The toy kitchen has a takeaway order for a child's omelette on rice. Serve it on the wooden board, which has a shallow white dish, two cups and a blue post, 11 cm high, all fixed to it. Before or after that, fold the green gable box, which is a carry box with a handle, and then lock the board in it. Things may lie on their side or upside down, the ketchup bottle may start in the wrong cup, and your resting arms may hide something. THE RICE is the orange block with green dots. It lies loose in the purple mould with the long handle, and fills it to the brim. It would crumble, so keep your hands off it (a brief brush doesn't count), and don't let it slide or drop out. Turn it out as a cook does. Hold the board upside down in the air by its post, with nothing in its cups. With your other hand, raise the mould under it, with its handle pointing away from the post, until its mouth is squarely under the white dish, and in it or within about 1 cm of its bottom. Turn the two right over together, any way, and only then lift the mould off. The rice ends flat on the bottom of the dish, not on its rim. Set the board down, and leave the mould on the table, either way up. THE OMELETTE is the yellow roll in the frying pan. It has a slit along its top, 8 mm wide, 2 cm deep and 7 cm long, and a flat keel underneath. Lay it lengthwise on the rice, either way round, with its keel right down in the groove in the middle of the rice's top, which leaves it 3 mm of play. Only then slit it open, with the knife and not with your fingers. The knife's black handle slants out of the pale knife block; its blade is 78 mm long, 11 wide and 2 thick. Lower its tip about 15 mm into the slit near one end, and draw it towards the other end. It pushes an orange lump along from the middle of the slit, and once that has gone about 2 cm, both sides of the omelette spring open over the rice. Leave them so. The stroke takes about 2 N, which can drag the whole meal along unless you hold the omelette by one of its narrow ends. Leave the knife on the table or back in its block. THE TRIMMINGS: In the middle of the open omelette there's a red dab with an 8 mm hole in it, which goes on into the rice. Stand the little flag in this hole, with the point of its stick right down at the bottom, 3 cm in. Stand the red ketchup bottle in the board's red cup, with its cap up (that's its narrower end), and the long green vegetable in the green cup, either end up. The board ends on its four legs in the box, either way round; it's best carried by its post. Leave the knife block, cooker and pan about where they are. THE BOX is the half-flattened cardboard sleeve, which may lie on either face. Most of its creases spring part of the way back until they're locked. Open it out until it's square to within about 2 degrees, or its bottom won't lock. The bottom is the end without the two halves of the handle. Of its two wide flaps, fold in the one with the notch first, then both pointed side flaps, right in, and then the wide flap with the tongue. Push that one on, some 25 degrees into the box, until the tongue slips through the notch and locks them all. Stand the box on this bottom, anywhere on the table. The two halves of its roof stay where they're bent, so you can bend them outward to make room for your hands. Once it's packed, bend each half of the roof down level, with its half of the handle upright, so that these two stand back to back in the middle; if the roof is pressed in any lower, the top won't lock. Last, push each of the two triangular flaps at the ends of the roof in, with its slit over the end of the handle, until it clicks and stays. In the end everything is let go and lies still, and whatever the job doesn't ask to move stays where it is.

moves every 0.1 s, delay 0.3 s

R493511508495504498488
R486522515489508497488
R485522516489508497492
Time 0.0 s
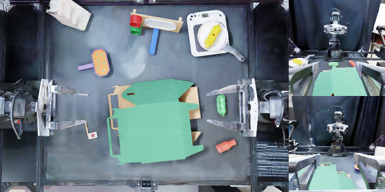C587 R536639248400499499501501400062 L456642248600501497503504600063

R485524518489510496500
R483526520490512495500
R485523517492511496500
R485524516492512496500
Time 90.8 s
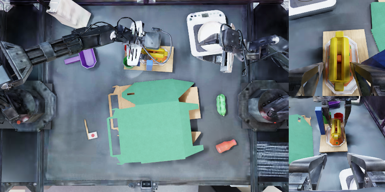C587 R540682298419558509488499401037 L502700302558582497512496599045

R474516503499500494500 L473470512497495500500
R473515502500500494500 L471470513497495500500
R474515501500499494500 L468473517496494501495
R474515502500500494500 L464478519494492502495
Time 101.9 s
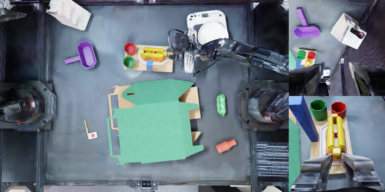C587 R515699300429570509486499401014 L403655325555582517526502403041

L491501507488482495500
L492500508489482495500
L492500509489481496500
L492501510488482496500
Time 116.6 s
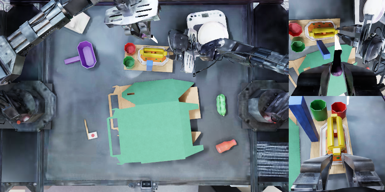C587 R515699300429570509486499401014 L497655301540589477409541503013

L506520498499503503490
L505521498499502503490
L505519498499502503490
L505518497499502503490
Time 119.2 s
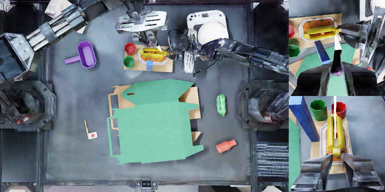C587 R515699300429570509486499401014 L502668298536588469408539507013

L497516504
L496516504
L496512504
L496510503
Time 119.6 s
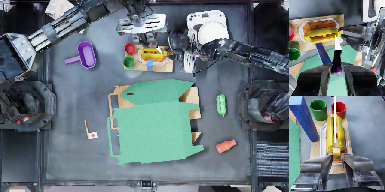C587 R515699300429570509486499401014 L502672298536588469408539507013

L491509503
L484510503
L480509504
L475508506
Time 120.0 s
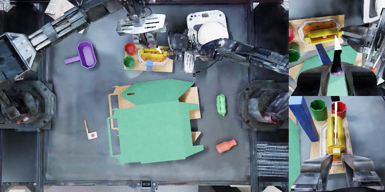C587 R516699300430570509486499401014 L502673298537588469409541506013

L476501506
L477498506
L482497505
L483498505
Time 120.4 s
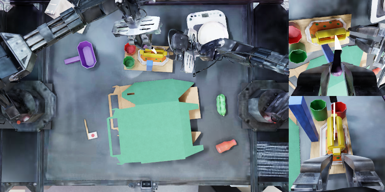C587 R515699300429570509486499401014 L497676298535588468408539507013

L483498505
L483497505
L485498504
L489498504
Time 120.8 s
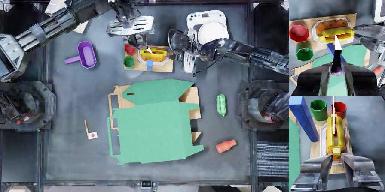C587 R515699300429570509486499401014 L493676298535588468408539507013

L491498504
L495493504
L497490504
L497490504
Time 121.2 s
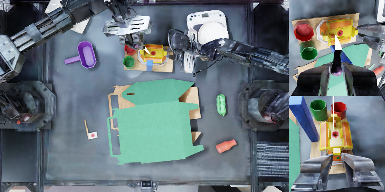C587 R515699300429570509486499401014 L491676299535588468408539507013

L498493504
L498495503
L497495504
L497496504
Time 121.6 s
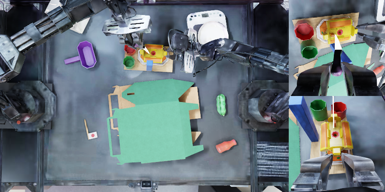C587 R515699300429570509486499401014 L491675299535588468408539507013

L497496503
L498496503
L498496503
L499497502
L499498501
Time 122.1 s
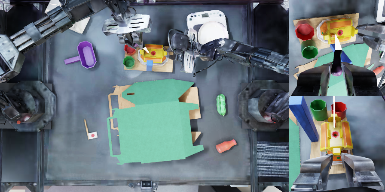C587 R515699300429570509486499401014 L491675299535588468408538506013

hold
hold
hold
hold
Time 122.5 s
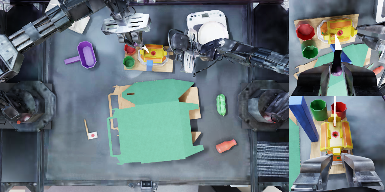C587 R515699300429570509486499401014 L490674299535588469408539506013

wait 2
R500499500500500500514 L500485499
R500499500500500500513 L499470499
R500499500500499500509 L500473500
L500472502504500497490
L499470503507499495490
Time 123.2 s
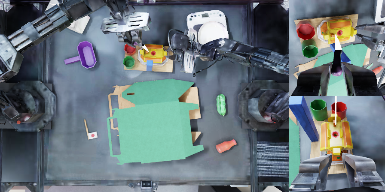C587 R516699300430570509487500401025 L490670300535588468408538505013

L498476506514499493490
R499499502 L498486509518499492490
R507486500 L498500509520500493490
R515474499 L498506506520501494490
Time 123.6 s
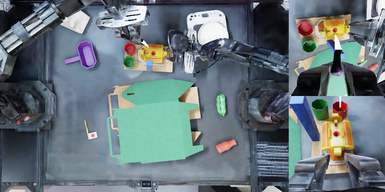C587 R516700299430571508487499401026 L489660302540589477410542507013

R515476500 L500508502514502496490
R510479490507496501500 L499510503515503497490
R504480480512492503500 L498513505518504497490
R497481470516488503516 L497515508521505497490
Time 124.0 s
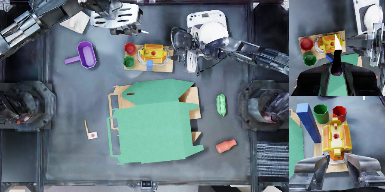C587 R518692299428569509487499401026 L488658306548588498413547515013

R491485464516486503516 L497516508522506497490
R488490461516485502510 L497518509522507497490
R489492462516485501500 L497519509522508497490
R491494462516485501500 L497521508522509498490
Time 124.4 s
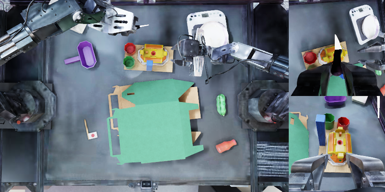C587 R517684292424564512499516401040 L486661309552584516416546529013

R492495460516485501500 L497522509522509499490
R494496460516485500500 L497522509522510499490
R496498459516486500500 L497524508522511499490
R498498459516485500500 L497526508521512500490
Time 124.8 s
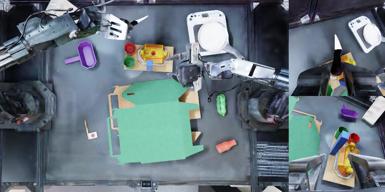C587 R513679280420559510516538409042 L484665314557575533421540547013

R499499459515486499500 L496526509521512500490
R502501459515486499500 L495528511520512500490
R504503459517485498500 L494531512519513500490
R506503459517484498500 L494536514519514500490
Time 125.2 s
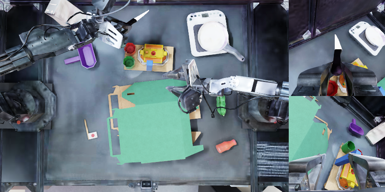C587 R511676266418556507531556423042 L482671317564563544429527565013

R508504460517484498500 L493541514518515500490
R511505462517485498500 L493546513515515500490
R512506464516486497500 L492550513513515499490
R510507474511490497500 L494541508509512500490
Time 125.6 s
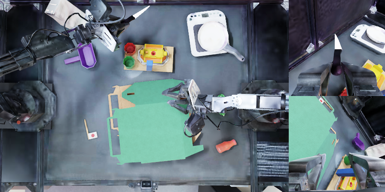C587 R511674254416555504542568441042 L480676322572551547439513578013

R510508478508492497500 L494544505504510500490
R511508479509492497500 L496549502501509500490
R512509476511490497500 L495554503500509501490
R516510471513488496500 L495554501499506502490
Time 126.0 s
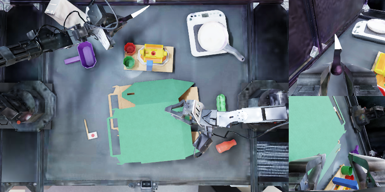C587 R514674243416555501550578462042 L478687328580542544451501587013

R519510469515486496500 L498550499499503501490
R522511467516484496500 L500538496
R523512468516484495500 L501527496
R525512470516484495500 L500519497
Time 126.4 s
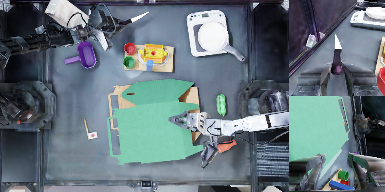C587 R517674234417556498555581480042 L477701329583541538459500591013

R527513473516485495500 L500517497
R528514474516484495500 L500514496
R528514475517484495500 L499513497
R529515477517483495500 L500511496499500501522
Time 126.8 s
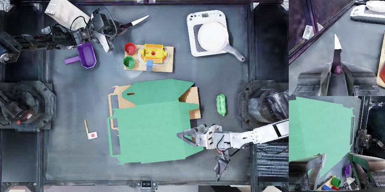C587 R526675222420559493558580511042 L477707329584540537459500591013

R530516480517483495500 L500511496499501501522
R530516482516483495500 L500511496498501501517
R531516483517483495500 L500512495
R531516485517483495500 L500507497
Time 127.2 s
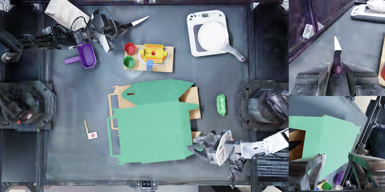C587 R535677214424564489556574538042 L477708329584540538459500591032

R532516487517483495500 L500505498
R532517489517483495500 L500502499
R531517491517483495500
R521514495512488496500
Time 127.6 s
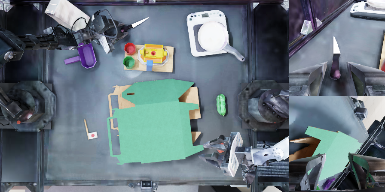C587 R545680208429569486548562562042 L477710329583541537460501591033

R520513498511490497500
R519513498511490497500
R521513497511488497500
R515512499509492497500
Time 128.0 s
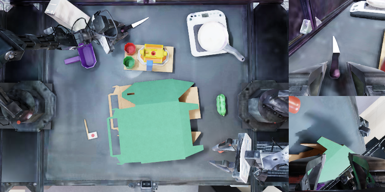C587 R552682205433572484539553575042 L477710328584541536460501592033

R512511500508493498500
R511511501508493498500
R512511501508493498500
R512511501508494498500
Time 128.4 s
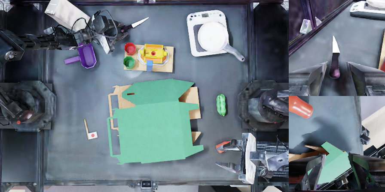C587 R557684204436575484532545583042 L477710328584541536460501592033

R512511501508493498500
R511511501508493498500
R509510502507495498500
R506510503506497498500
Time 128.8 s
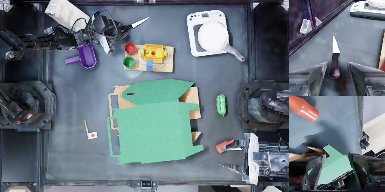C587 R560685203438577484526540588042 L477710328584541536460501592033

R504509503504498499500
R503508502504498499500
R502507502504498499500
R502508502504498499500
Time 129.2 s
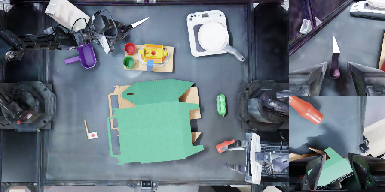C587 R562685203439578484523537590042 L477710328584541536460501592033

R502507502503499499500
R502506502
R501505501
R501503500
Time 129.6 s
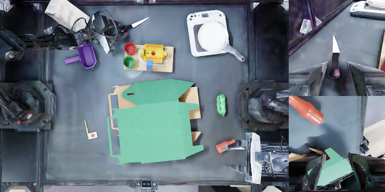C587 R562686203440578484523536590042 L477710328584541536460501592033

hold
hold
hold
R509503500505493499500
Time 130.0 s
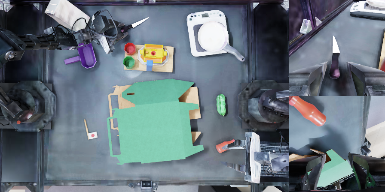C587 R563687204440579485522534591042 L477710328584541536460501592033

R519506499511487498500
R526508499514483497500
R527508501514483497500
R526508503514483496500
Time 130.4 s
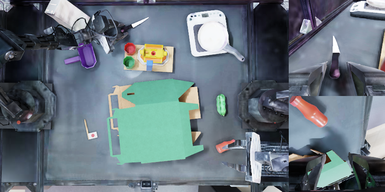C587 R564688204441580485518530593042 L477710328584541536460501592033

R526508504514483496500
R525509506514483496500
R524509506514483496500
R522510508515484496500
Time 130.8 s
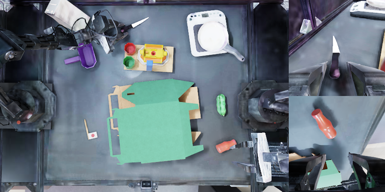C587 R574691204447584488497513599042 L477710328584541536460501592033

R521510509516485496500
R519513510518487496500
R516514510519488496500
R510509506513492497500
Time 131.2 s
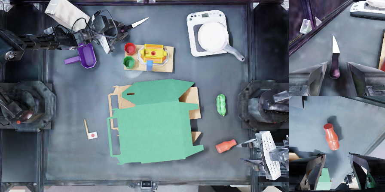C587 R583694206454588493474494596042 L477710328584541536460501592033

R502508503508497498500
R498509501504499499500
R496510500503500499500
R496509502
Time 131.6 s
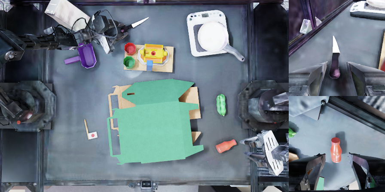C587 R587699209457590504464479591042 L477710328584541536460501592033

R496508503503500499500
R496508503503500500500
R495508503503500500500
R496508504503500500500
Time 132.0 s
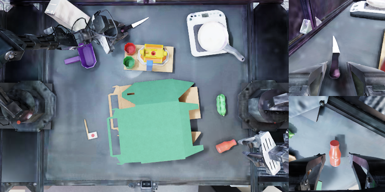C587 R586702209458590506463477590042 L477710328584541536460501592033

R496505503
R498503503
R498501502
R499500502
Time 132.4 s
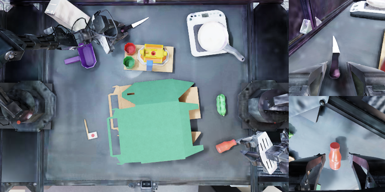C587 R585704209458590508462474589042 L477710328584541536460501592033

R498500503
R499500503
R499500503
hold
hold
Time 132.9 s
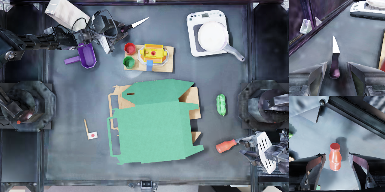C587 R585705210458590509463473589042 L477710328584541536460501592033

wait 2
R496510502 L490490495
R492519503501500499500 L481479491
R493517503 L482479493
R495511502 L479480488503499503500
R497508501 L479481477504500506500
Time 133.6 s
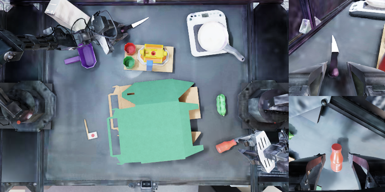C587 R583707211458590510462473589042 L475708327584542535461501592033

R497507500 L479480472504501508500
R498506500 L483484465505503509523
R498504500 L485488461506506511523
R498504500 L486492458506507513513
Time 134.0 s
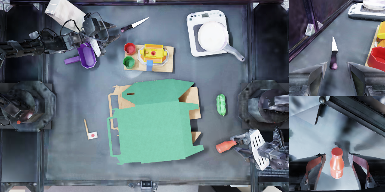C587 R582711211459590510463473589042 L469702323582544537460497591033

R499503500 L487493457507508513500
R500503501 L488495456507508513500
R500502501 L489497460506508512500
R500501501500501500467 L489498460505509512500
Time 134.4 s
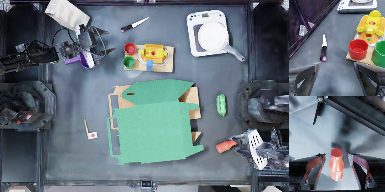C587 R581712211459590510463473589042 L463696309577553536468484593056

R500501501500501500467 L488500459506510513500
R500501500500500500480 L489501463506510511500
R500501500500500500486 L490501462505511511500
R500500500500500500486 L489502461505512511500
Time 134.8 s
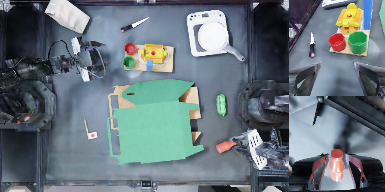C587 R581712211459590510463473589027 L461694297574559533479474594056

R500501500500500500486 L491502465504511510500
L490504464504512511500
L489504462505513512500
L491504468504512510500
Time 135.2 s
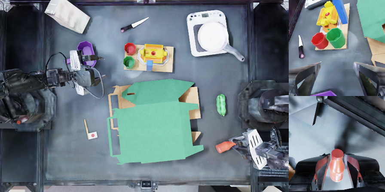C587 R581712211459590510463473589024 L458692282570566527498464593056

L491504467504513510500
L490504465504514512500
L493505471503511510500
R500491500 L494503470503512510500
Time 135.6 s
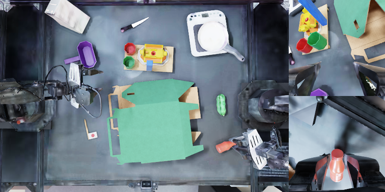C587 R581712211458590510463473589024 L455692271566572521516459590056

R500482501 L494501468504514512500
R500475500 L494500461505517514500
R499472496 L494501459506518515500
R499479494 L493502461506518515500
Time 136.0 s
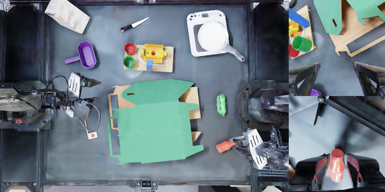C587 R582711213459590511462472588024 L452693260559579515535458584056

R500488494 L493503462506518516500
R500494494 L493503464507517516500
R499495493 L494504464507516517500
R499495493 L493505465508516517500
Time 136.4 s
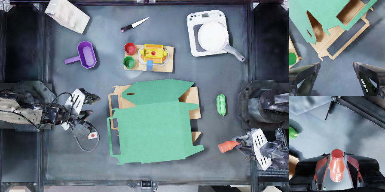C587 R582705213459590512463471588024 L450692247548587508559461570056

R499495493 L494505465508515517500
R499496495 L493506466508515517500
R500498497 L493507467509515518500
R500499498 L493507468509514518500
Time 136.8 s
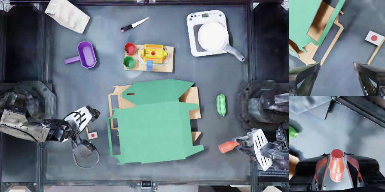C587 R581704212459590511463472589024 L448693236534594508576467556056

L493508468510514518500
L493511470510513519500
L493513474510511518500
L495511483507507513500
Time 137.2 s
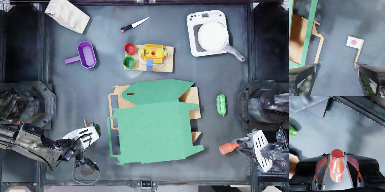C587 R581704212459590511463473589024 L445695224514598514591482537056

L496513491505504508500
L498514497503502505500
L498515500502502504500
L499513500502502503500
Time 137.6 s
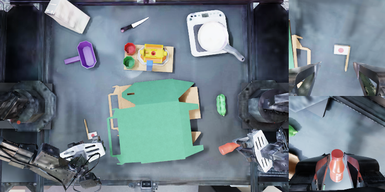C587 R581704212459590511463473589024 L444698217500598522596494527056

L498512500502501503500
L497511501502501503500
L498511501502501503500
L498511501502501503500
